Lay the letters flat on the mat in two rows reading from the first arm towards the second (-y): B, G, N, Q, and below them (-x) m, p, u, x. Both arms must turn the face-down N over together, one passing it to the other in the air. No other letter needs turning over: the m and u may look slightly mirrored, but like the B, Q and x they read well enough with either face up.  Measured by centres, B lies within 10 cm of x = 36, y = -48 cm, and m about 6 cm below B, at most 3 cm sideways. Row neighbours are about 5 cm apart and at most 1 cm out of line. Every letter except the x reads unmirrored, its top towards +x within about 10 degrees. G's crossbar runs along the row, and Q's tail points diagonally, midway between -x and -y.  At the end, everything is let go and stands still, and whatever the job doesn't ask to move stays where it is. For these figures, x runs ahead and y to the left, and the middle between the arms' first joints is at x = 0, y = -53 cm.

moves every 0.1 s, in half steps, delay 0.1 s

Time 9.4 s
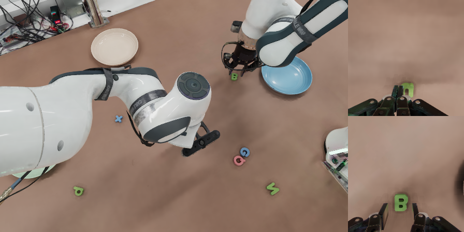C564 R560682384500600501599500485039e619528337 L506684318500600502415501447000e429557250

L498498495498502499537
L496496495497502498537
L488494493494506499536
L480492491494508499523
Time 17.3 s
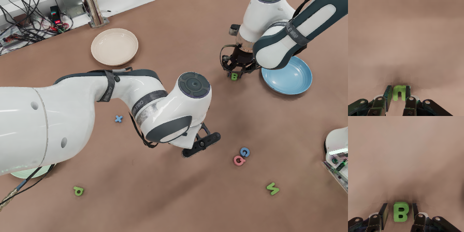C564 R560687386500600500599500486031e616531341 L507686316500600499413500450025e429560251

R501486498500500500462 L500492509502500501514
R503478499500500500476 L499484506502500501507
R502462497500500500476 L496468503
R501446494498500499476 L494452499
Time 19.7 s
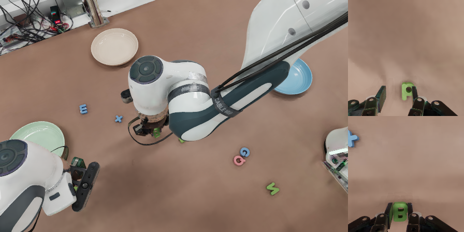C564 R480682319498600501587501550024e583552324 L425683274502600500477500403040e411524210

R476514494 L485500478
R488504500 L487500479
R496498500 L487500479
R500496500 L487500479
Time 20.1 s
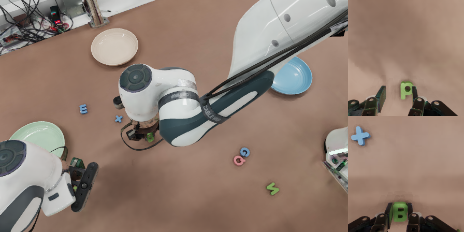C564 R478684319498600501587501550024e580556324 L425683274502600499477500403040e411524209

R501496498 L487498479
R502498497 L486496483
R502498497 L489496491
L495496497
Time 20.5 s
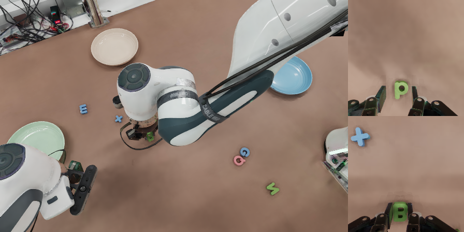C564 R478683318500600502587499550024e580556324 L423683272500600499478499402040e411524209

hold
L503498502
L503500502
hold
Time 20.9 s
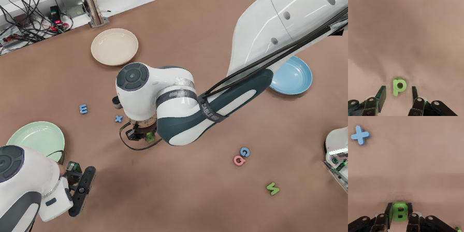C564 R478684318500600500587500550024e580556324 L423682271500600499478499402040e412523207

hold
hold
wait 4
R496506503 L503510499
R492512502 L504518497
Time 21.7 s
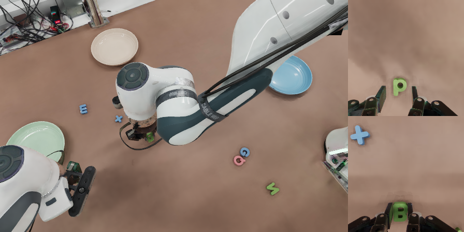C564 R478684318500600500587500550024e580557325 L423682271499600499478499402040e412523208

R492518502 L504524497
R494522503 L506530497
R494520503 L511530497
R494514503 L513526498
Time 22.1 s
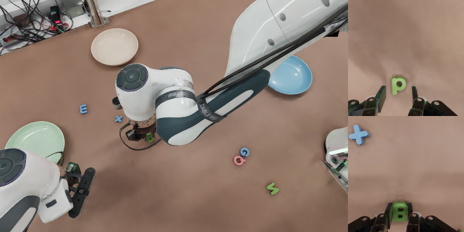C564 R478686318501600500587499550024e579558325 L422684271498600500478500402040e410524209

R494508503 L513520501
R494504503 L511514504
R495502502 L510512508
R496504503 L508510507
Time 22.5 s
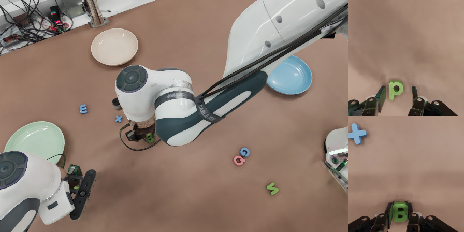C564 R477686318501600500587499550024e579559325 L422685270499600500478500402040e409525211

R496504503 L507510508
R497504501 L507510508
R497502501499500502514 L507508508499500497460
R497500498499500502514 L503504506501500498460
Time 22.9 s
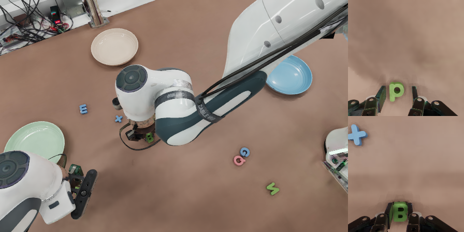C564 R477687319500600500587500550027e579559325 L423686271500600499478499402031e408525212

R498492499500500500514 L501494503501500498461
R499484497500500500507 L500482500500500500477
R504468497 L502466501500498500476
R508454498 L500450500500498500476
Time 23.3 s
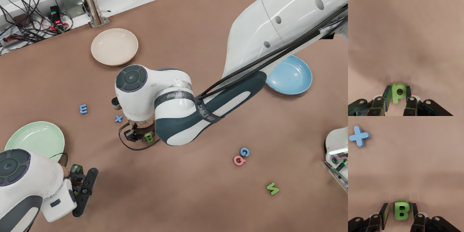C564 R476686319500600500587500550038e579558325 L425686272502600499479500402023e409525212

R534440496499508497500 L506436506500486504490
R559432492499514497500 L508430507500472509490
R614438483497528496500 L535438519499444513490
R662448475497542494500 L563450535498422512490
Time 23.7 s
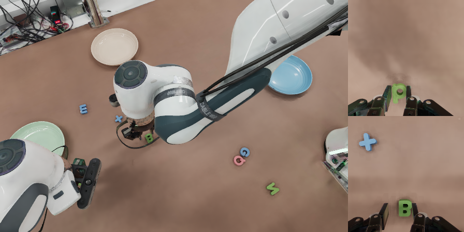C564 R479680318499600501589501546038e584552324 L431678276504600501497501400023e414523208

R704462471496554495508 L585466545497406510490
R671470480497544496508 L579478539496418507490
R686476482498546499507 L588490544495414502490
R637478489498536499500 L568500533494432499490
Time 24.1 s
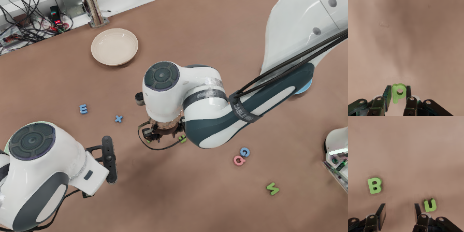C564 R497678315500600501595500530046e592542321 L443674282500600503536502407023e416523209

R657482484498542499500 L576506540494424499490
R620482489498534499500 L554506530494440499490
R650484485498542499500 L575504542494424499490
R618484490498534499500 L558502532495444502490
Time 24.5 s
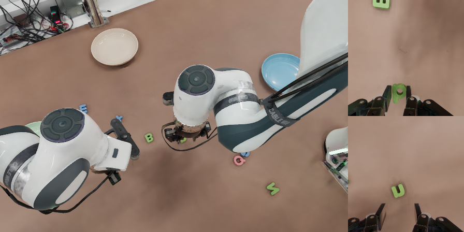C564 R513678312500600501599500516046e601534318 L454675288501600502567500426023e415527216

R650490485498544499500 L579500544495424502490
R675494481499552502500 L600500555495406502490
R702504477499558502500 L622504570495386502490
R718508474500560500500 L638512577495378502490
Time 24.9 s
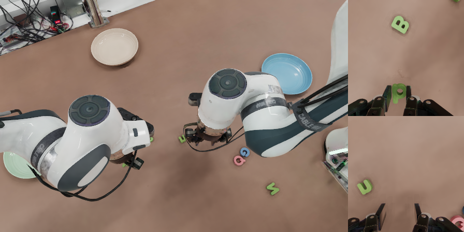C564 R535681309501600499600499493046e611528315 L470676297501600502596499472023e420533226

R697508479502554501500 L640522578495380502490
R669506484502546501500 L636528577495382502490
R619502491502534501500 L611530568496400500490
R581500494502526501500 L591528559496416500490
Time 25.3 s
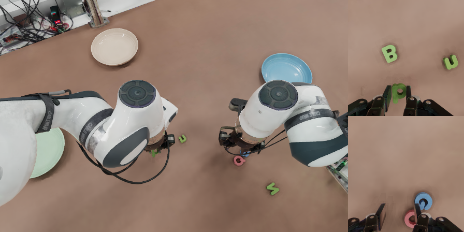C564 R555684306501600499597499476046e618524312 L488680306500600502597499526023e427540235

R548494499502518501500 L559518542496444500490
R532490500502514501500 L536506527496464500490
R525488500502512501500 L517492514496482500490
R525488500502510501500 L509482505496490500490
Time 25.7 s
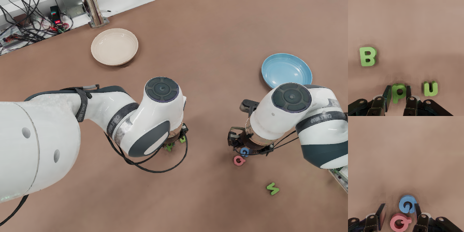C564 R558684306501600499596499473046e620523311 L496686311500600502588500548023e433546241

R525488500502510501500 L504478500496494500490
R525488500502510501500 L504476497
R523488499502508501500 L506476494
R516488500501506503500 L506478494
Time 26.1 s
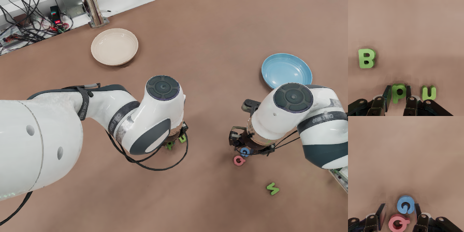C564 R560684306501600500595499469046e622523310 L495685312499600501587500550023e434547241

R509492500 L507478495
R504496500 L506480494
L503484495
R497504498 L498490495
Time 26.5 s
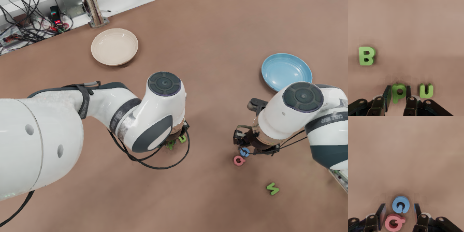C564 R561682306500600500595500468046e625522309 L497683312499600500586501551023e434547241

R496504500 L496494495
R496504500 L496500495
R496504500 L496502495
R496504500 L496504495
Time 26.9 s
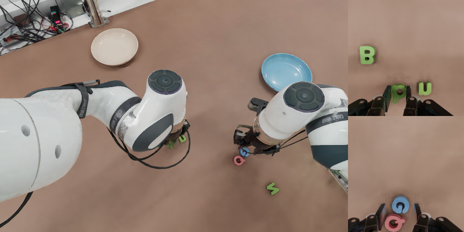C564 R561682306500600500595500468046e625522309 L497682312499600500587501550023e434546240

R496504500 L496504495
R496504500 L496502495
R496504500 L497502498
R496504500
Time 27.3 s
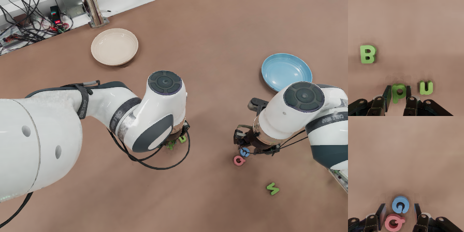C564 R561682306499600500595501468046e625522309 L496683311499600499587501550023e434546240

R497506498
R498506499
R498506499
R498504499
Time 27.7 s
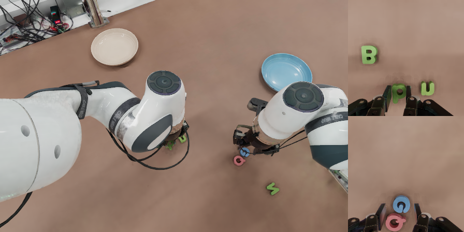C564 R561682306500600500595500468046e624522309 L496683311499600499587501550023e434546240

hold
hold
hold
hold
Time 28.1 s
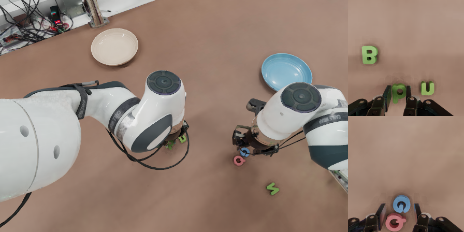C564 R561683306500600499595500468046e624522310 L496683311499600500587501550023e434546240

hold
hold
R502508501 L502506501501502498490
R502516501501502498500 L503514504
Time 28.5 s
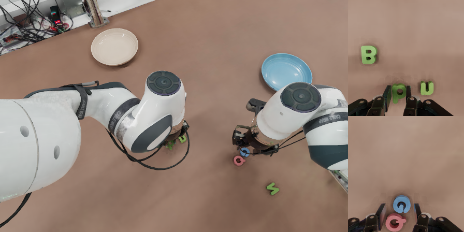C564 R561683306500600499595500468046e623522310 L496683311500600500587500550023e434546240

R502524501 L503520504
R501528503 L501524503
R500526504 L502522505
R498520503 L501522507
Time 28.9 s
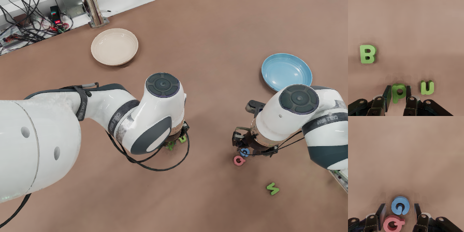C564 R561686306501600499595499469046e620523311 L496684311500600500587500550023e434546240

R498512503 L501520510
R499506502 L501520510
L501518510
R499502502 L501518510
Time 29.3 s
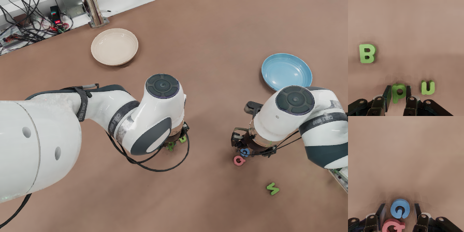C564 R561687306501600499595498469046e618524312 L496684311501600500587500550023e434546241

L501516510
L501512510
R501502498502502501460 L503506511502502501514
R500500496500502500460 L503500511502502501514
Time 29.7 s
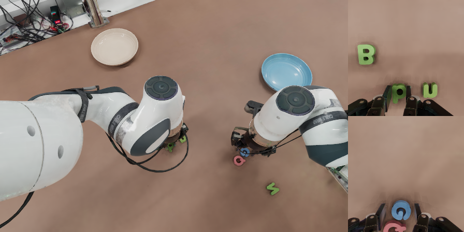C564 R561687307501600500595499468037e618524312 L496687311501600499587499550026e434548241

R500492496500502500460 L504488509502502501514
R501484498500500500469 L502480505501502503507
R498466499500500500469 L499466502
R498448499500498500469 L495454497498500503500
